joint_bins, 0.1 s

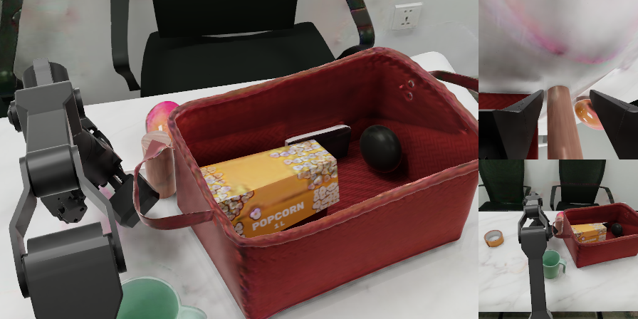R joints -13 140 118 -51 26 -115, 505 -199 40, 15 -49 -86, 98 15 9, 59. Camera -120 -7 720, 61 -37 -71, -52 -85 0

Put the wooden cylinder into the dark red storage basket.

127 128 129 127 128 128 176
